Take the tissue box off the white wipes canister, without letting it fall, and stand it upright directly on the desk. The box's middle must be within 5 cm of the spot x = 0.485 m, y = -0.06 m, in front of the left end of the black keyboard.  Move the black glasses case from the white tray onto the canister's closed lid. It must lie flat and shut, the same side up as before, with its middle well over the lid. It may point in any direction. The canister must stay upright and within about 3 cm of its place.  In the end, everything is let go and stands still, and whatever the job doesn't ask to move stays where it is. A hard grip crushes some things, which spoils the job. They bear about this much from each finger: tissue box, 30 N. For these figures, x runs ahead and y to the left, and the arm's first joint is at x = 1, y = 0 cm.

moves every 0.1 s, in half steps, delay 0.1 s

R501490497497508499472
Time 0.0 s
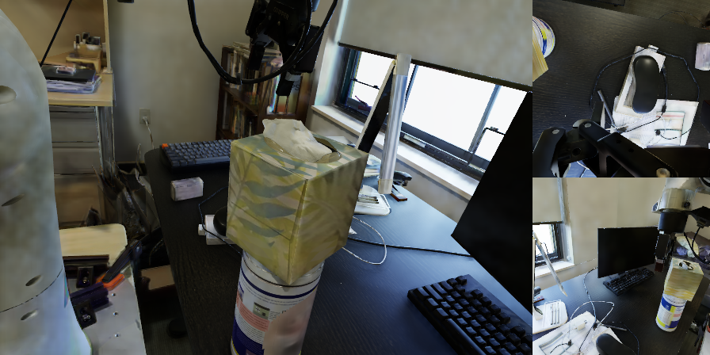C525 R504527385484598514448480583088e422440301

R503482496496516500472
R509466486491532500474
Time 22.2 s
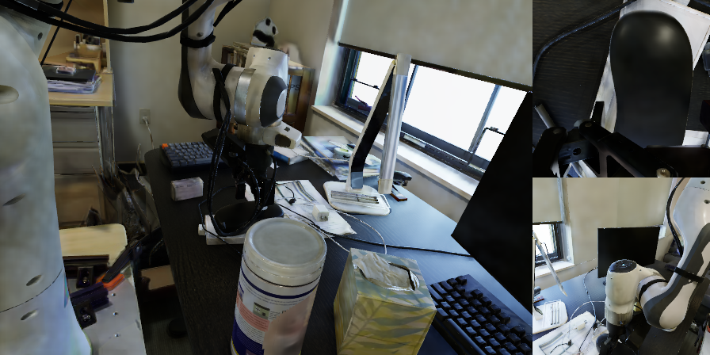C525 R505605419500600499450501587087e479452349

R508538511
R508536511
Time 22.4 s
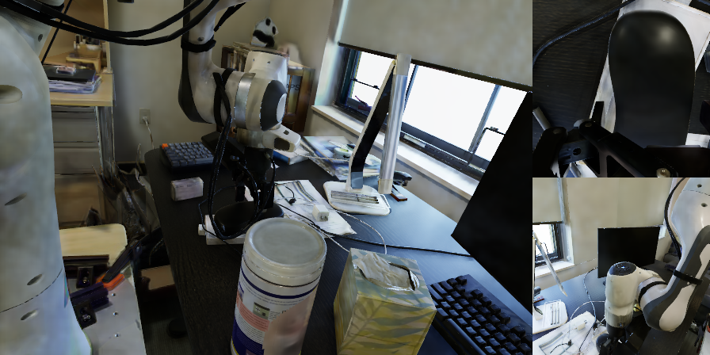C525 R505606419500600499450501587087e479453350

R508536511
R507536510
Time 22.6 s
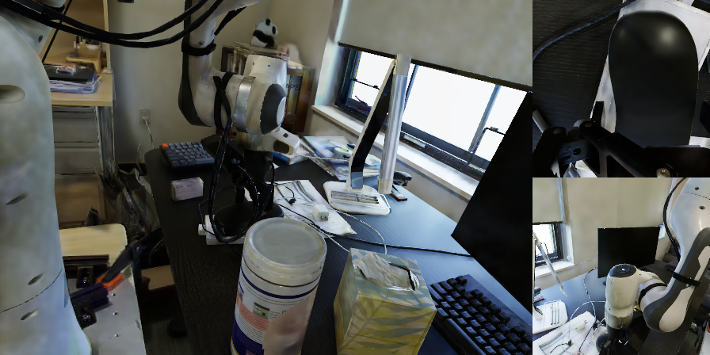C525 R505608419500600499450501587087e480454351

R507536510
R506532508
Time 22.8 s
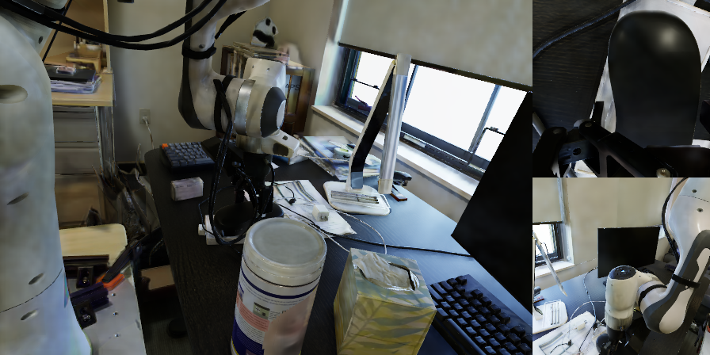C525 R505609419500600499450501587087e481454352

R507528510
R510522511
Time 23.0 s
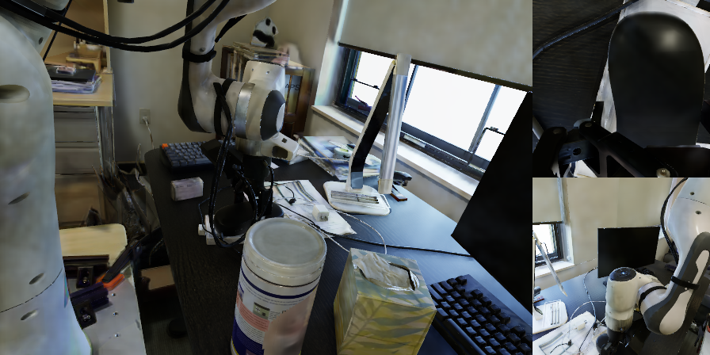C525 R504610419500600499450501587087e481455353

R510518511
R510516511
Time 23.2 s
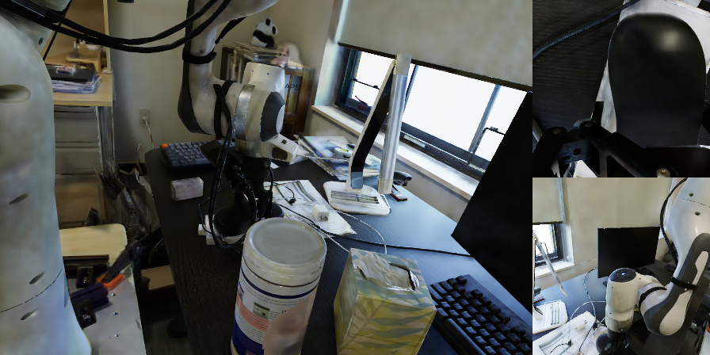C525 R504611419500600499450501587087e481455353

R510516511
R507516510
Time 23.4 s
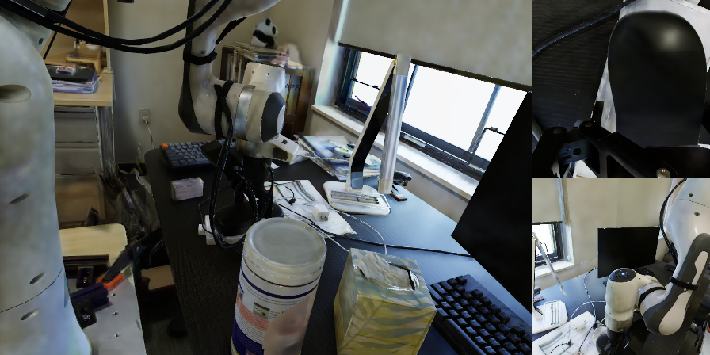C525 R505611419500600499450501587087e482456353

R504514507
R502508504
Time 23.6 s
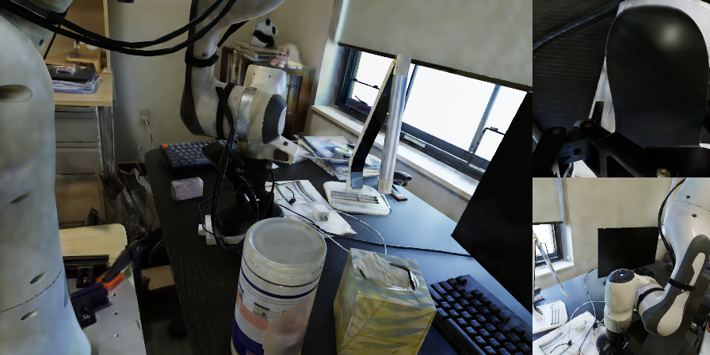C525 R505612420500600499451501587087e482456354

hold
hold
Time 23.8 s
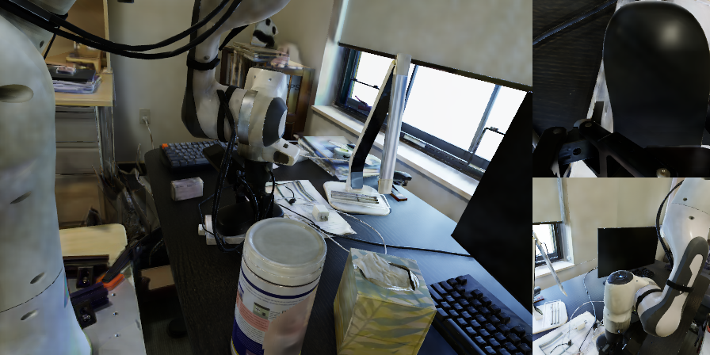C525 R506613420500600499451500587087e483457355

R500496500
R499496498
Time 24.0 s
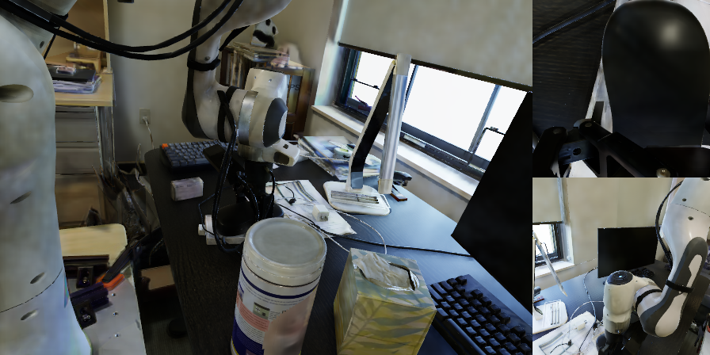C525 R506613420500600500451500587087e483458355

R499496498
R499496498
R501496497
R501496497
R501496497
R501496497
R501496497
R501496497
R498496496
R498498496
R497498495
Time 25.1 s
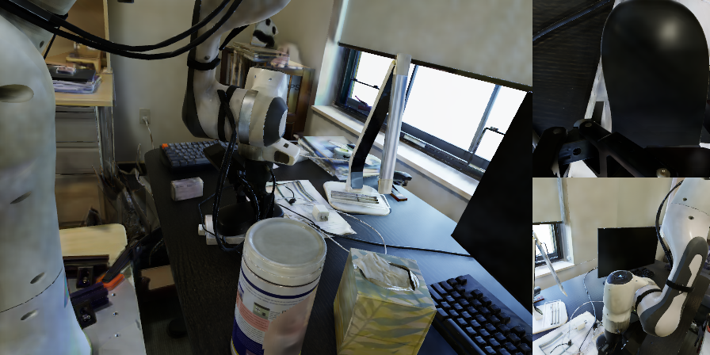C525 R506613421500600500451500587087e483457355

R497500495
R497500495
R497500495
hold
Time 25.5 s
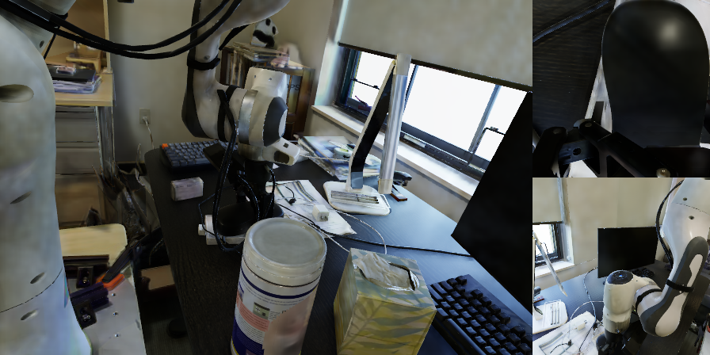C525 R506613420500600500451500587087e483457355

hold
hold
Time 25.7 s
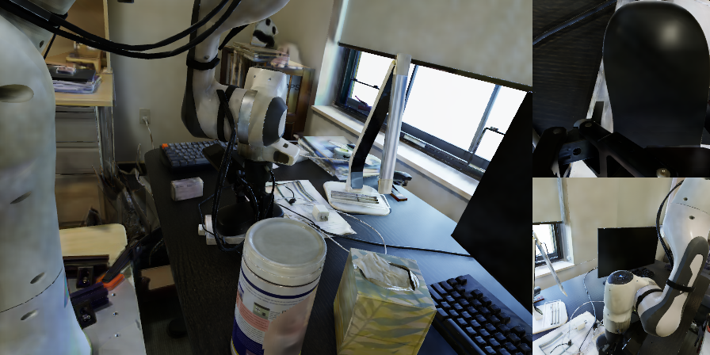C525 R506613420500600500451500587087e483457354

hold
hold
R501500502500500500462
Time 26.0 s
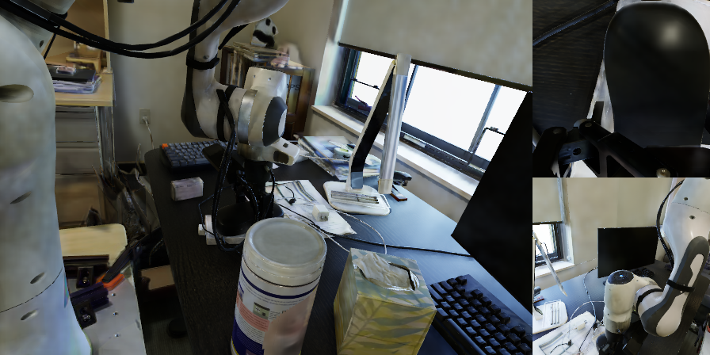C525 R506613420500600500451500587087e483457354

R501502502500500500462
R501502502500500500465
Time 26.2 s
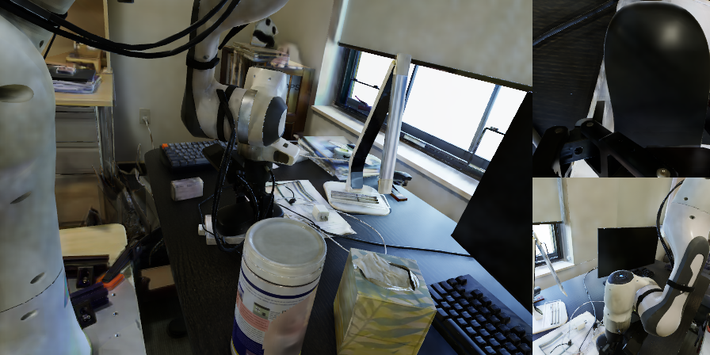C525 R506613420500600500451500587080e483457354

R501502502500500500475
R501502502500500500479
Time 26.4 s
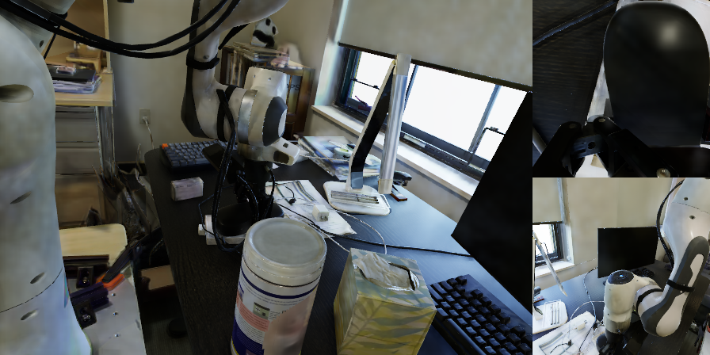C525 R506613420500600500451500587071e483457354

R501502502500500500479
R501490502500500500479
R501480502
R500456500
R499434498
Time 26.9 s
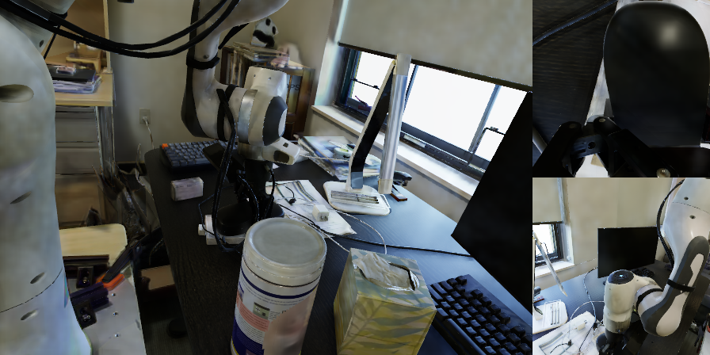C525 R506612420500600500451500587071e482457354

R497402490
R495380482
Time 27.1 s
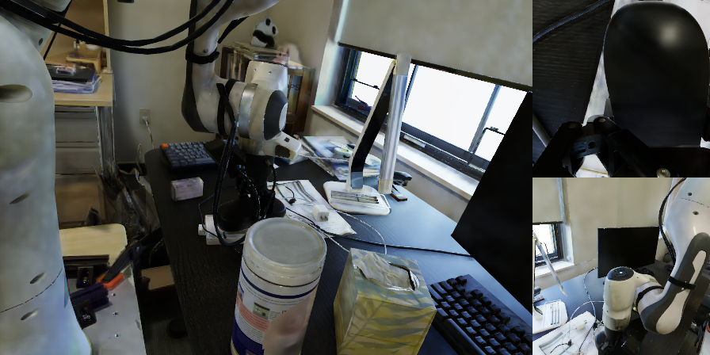C525 R506609421501600500451500587071e481455352

R497354468
R497336456
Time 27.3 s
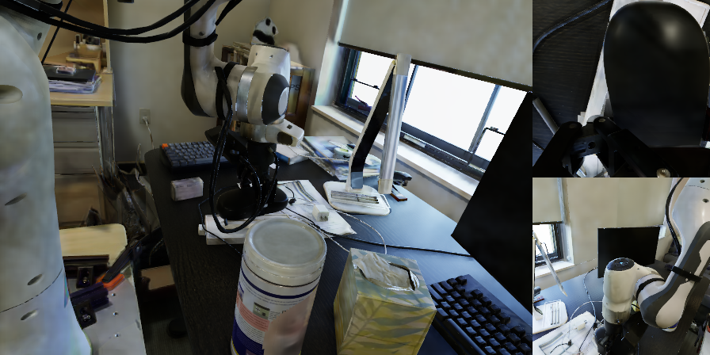C525 R507601421501600500452500588071e477450348

R498326436
R500320421
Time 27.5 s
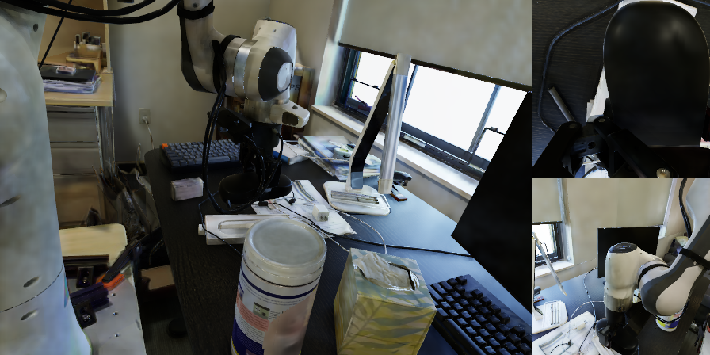C525 R507590419500600500452500588071e470445342

R501328398
R502338382
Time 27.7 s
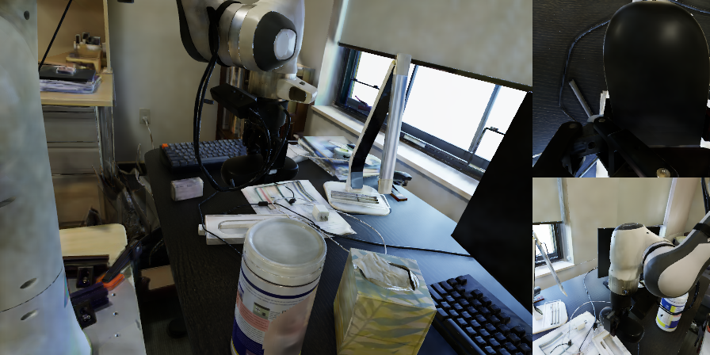C525 R508577414500600499452500588071e459440335

R504362360
R505380346
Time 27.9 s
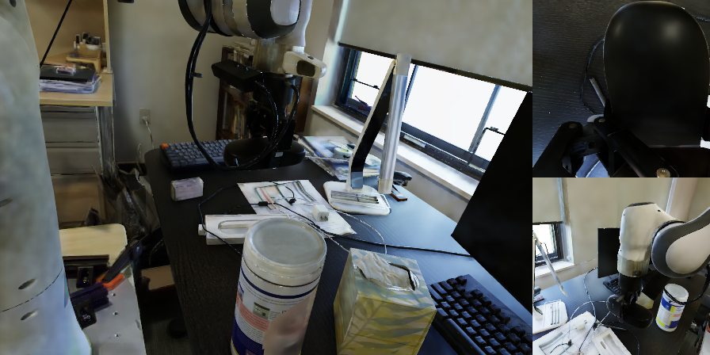C525 R509565406500600499452501588071e448437327

R507408332503496501490
R508428325505496502490
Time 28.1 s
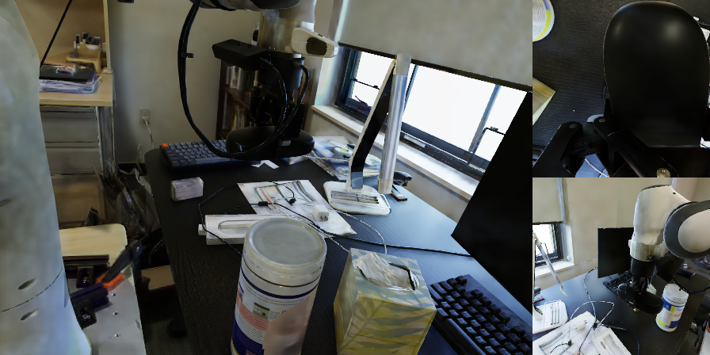C525 R511557395501600498452502588071e437437320

R509454322505494502490
R509470322505494502490
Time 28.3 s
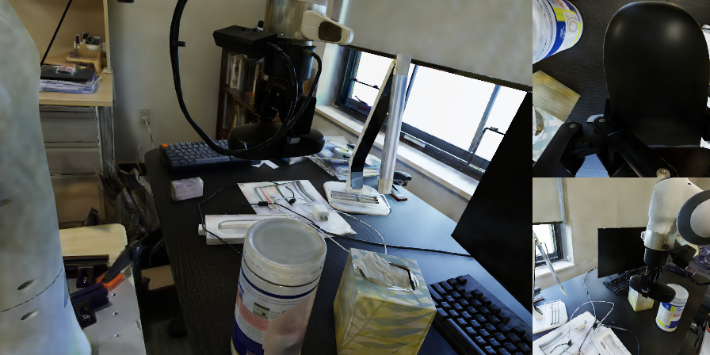C525 R512552382500600498452502588071e428438313

R510484328504494500490
R512490333504494498490
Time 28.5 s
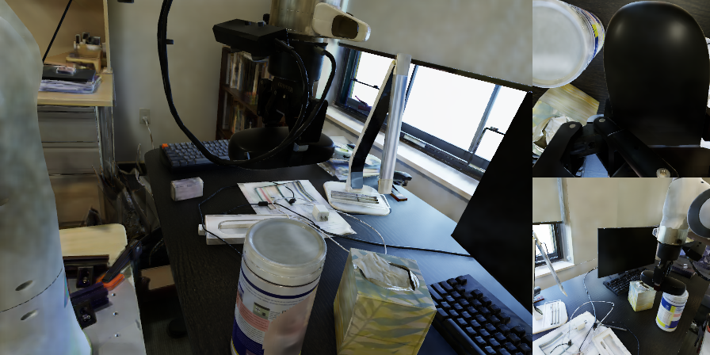C525 R513550369499600499453500588071e421440308

R514504353501494497490
R513516369501494497490
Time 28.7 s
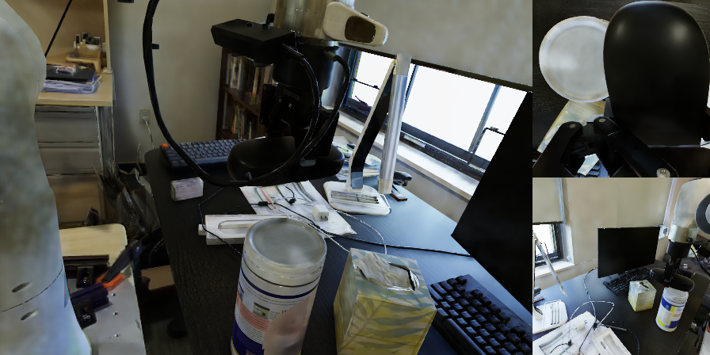C525 R515550356499600500453500588071e415442305

R513532408499494498490
R515544438499494498490
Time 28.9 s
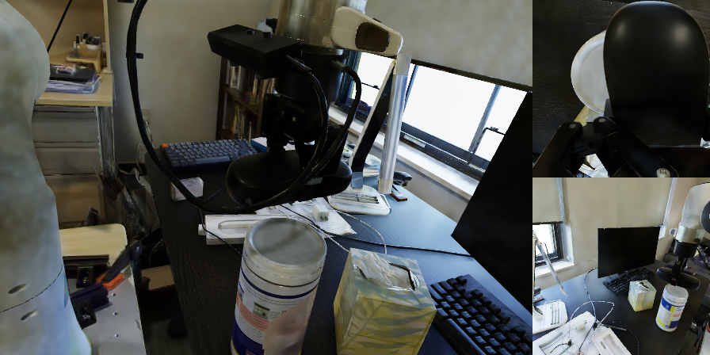C525 R515552347499600500453499588071e412444304

R515548468498494496490
R513548482498494496490
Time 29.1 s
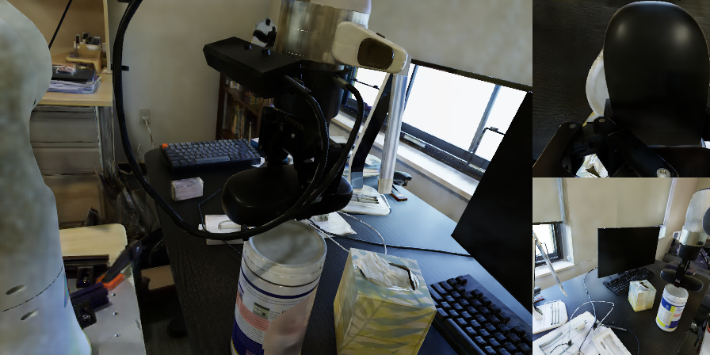C525 R514555343499600501453499588071e411444304

R514540488498494496490
R515534490499494498490
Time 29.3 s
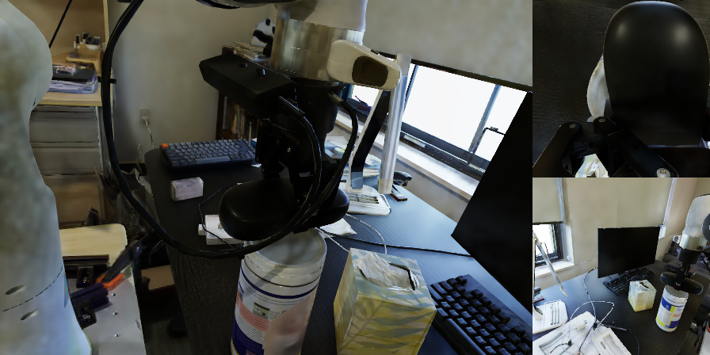C525 R514559342499600500453499588071e412443305

R519520493499494498490
R521510493499494498490
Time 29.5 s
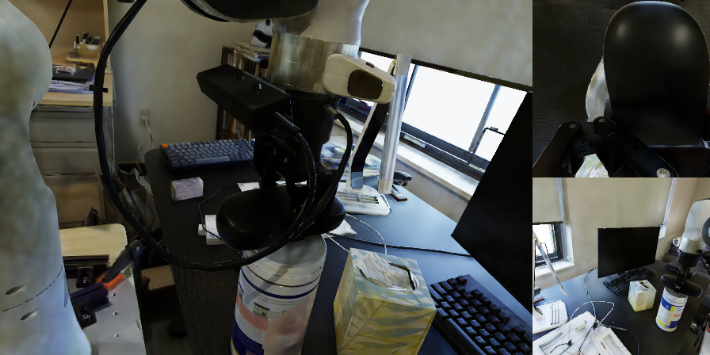C525 R513562342498600500453499588071e413443305

R521502493500494496490
R521498493500494496490
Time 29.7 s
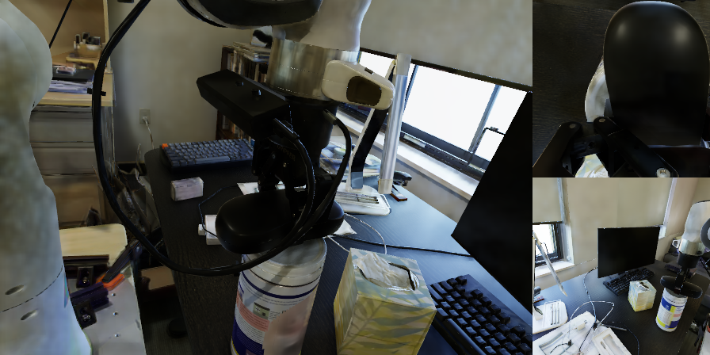C525 R513563342498600500452499588071e414442306

R521496493500496496490
R519496493
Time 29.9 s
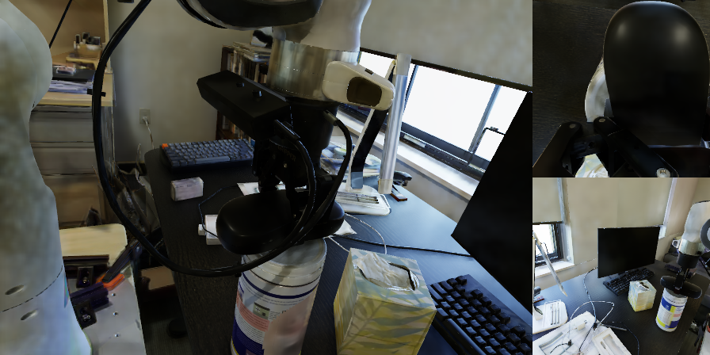C525 R514563342499600500452499588071e415442306

R517498493
R513498495
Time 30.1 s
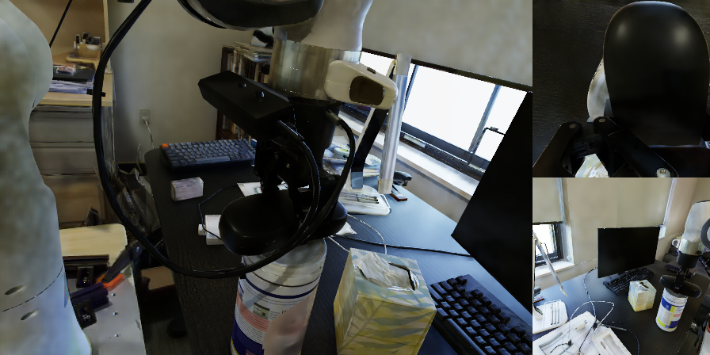C525 R515563341500600501451499587071e414442306

R508500498
R504498500
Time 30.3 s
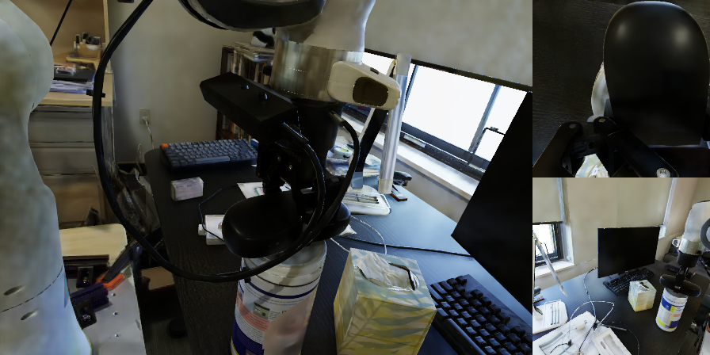C525 R516563341500600501451500587071e415442306

R504498503
R504496503
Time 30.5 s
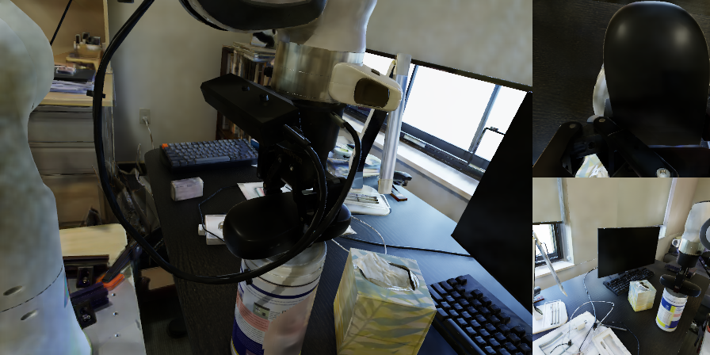C525 R516563340500600500451500587071e415442307

hold
hold
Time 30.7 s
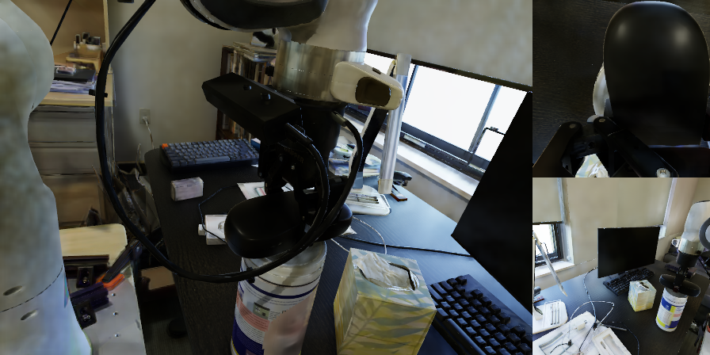C525 R516563341500600500450500587071e415442307

hold
hold
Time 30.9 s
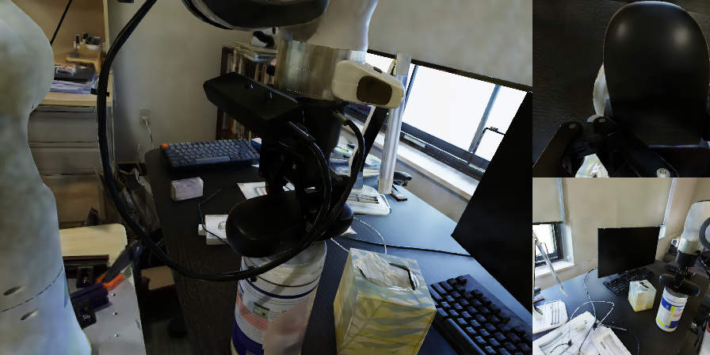C525 R516562341500600500450500587071e416442307

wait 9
R498506501
R501510502
R501514502
R501516502
R501514502500500500517
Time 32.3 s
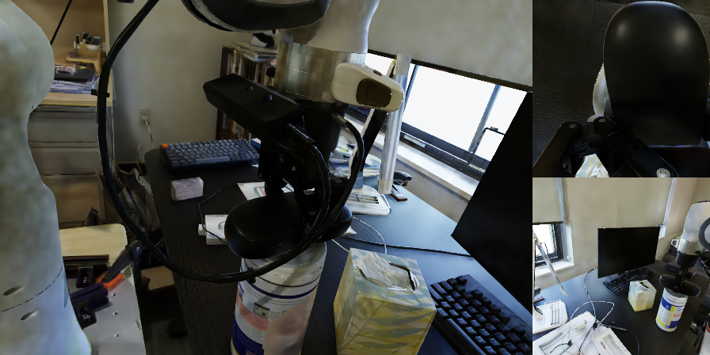C525 R516563341499600500450500587071e416441307

R504512503501500497517
R504510503501500497517
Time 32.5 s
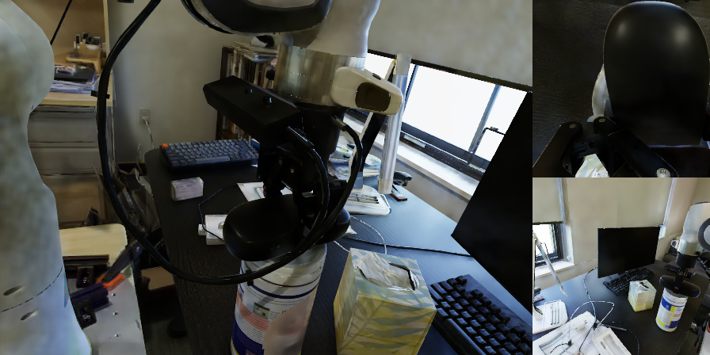C525 R516564340499600499450500587074e417441307

R506508503501500497510
R506508503
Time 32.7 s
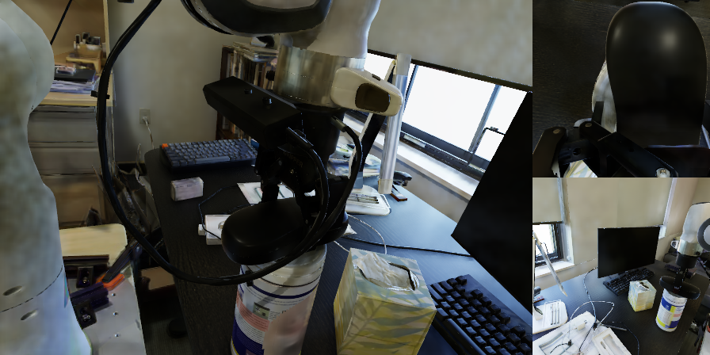C525 R516564340498600499450500587087e417441307

R506508503
R506496503
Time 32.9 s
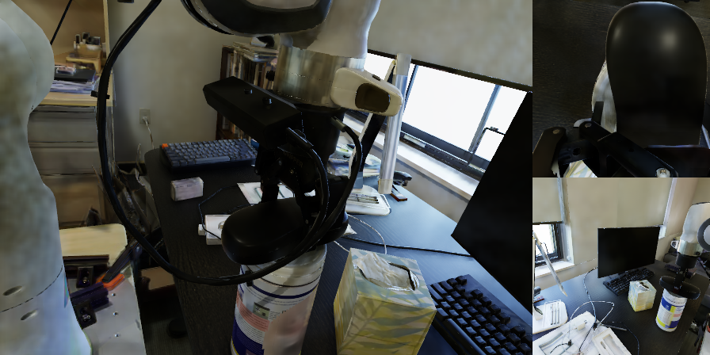C525 R516564340499600499450500587088e417441308

R504486503
R501464502
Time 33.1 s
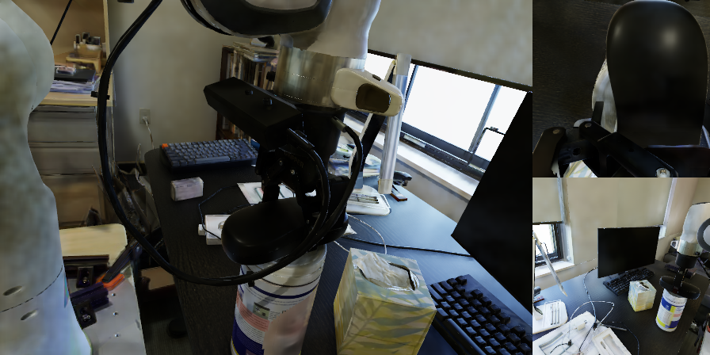C525 R516564341499600500450500587088e417441308

R498444501
R495420498
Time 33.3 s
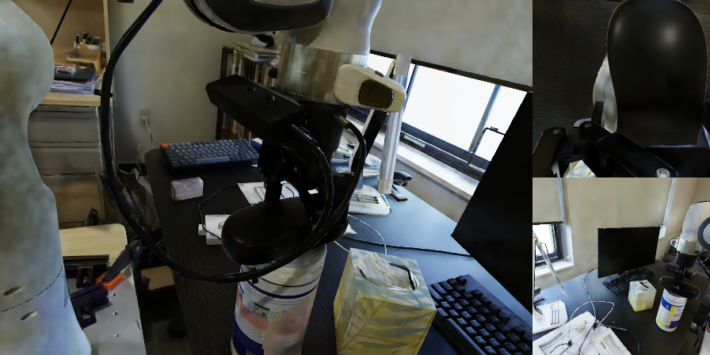C525 R517562341499600500450500587088e417441307

R492404497
R492402497
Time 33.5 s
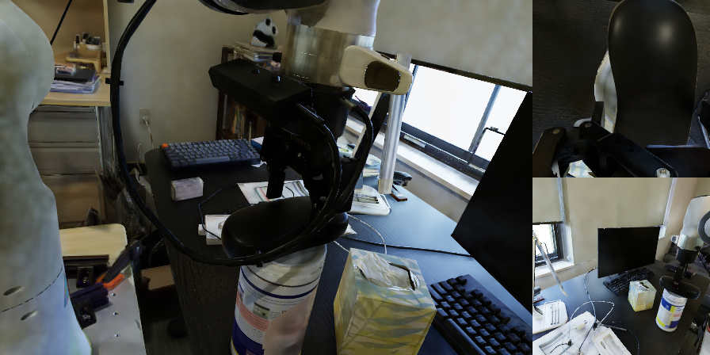C525 R517557341499600500450500587088e414442306

R491408496
R490428494
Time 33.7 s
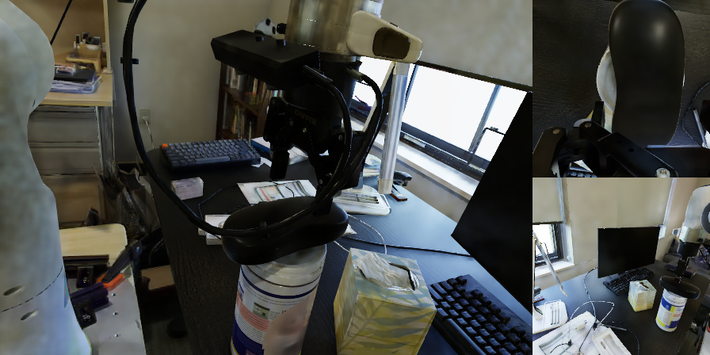C525 R517550342500600500450500587088e410444305

R489446492
R489468492
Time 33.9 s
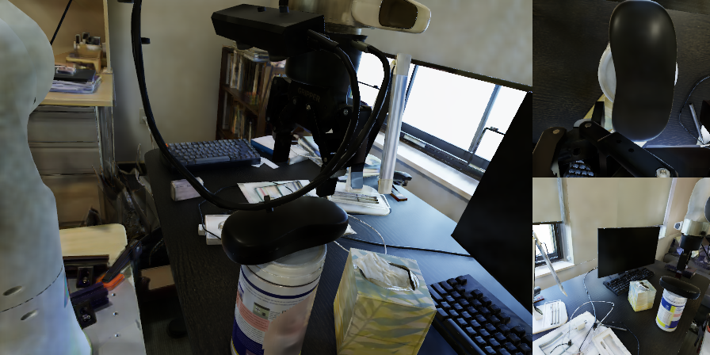C525 R517545342501600500450500587088e407446304

R489482492
R490492494
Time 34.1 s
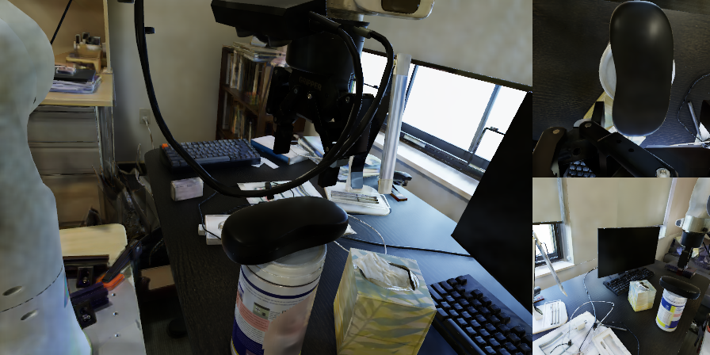C525 R517543342501600500450500587088e406446304

R490494494
R492494493
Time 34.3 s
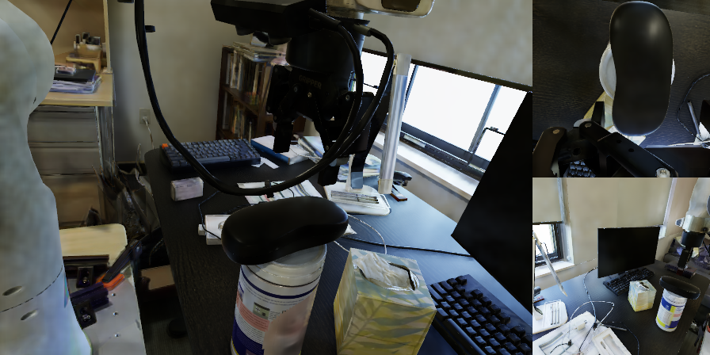C525 R517543342501600500450500587088e406446304

R492494493
R493494495
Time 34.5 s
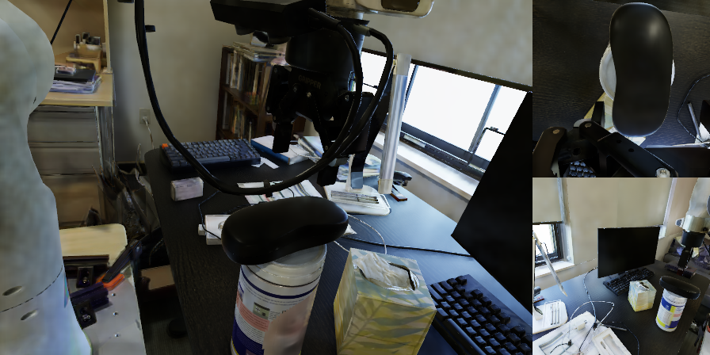C525 R517542341500600500450500587088e406446304

R495496496
R496498497
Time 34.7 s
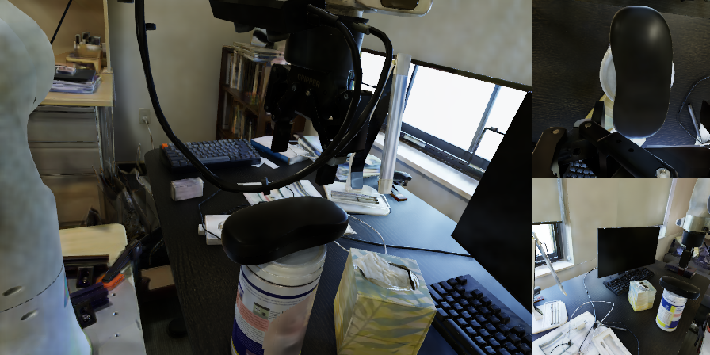C525 R516542341500600499450500587088e406447304

hold
hold
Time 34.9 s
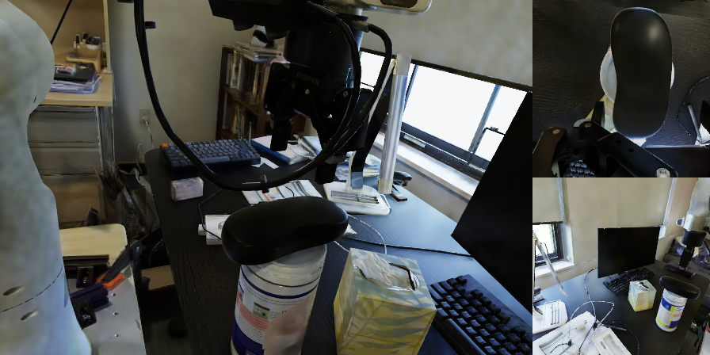C525 R516542341500600499450500587088e405447304

hold
hold
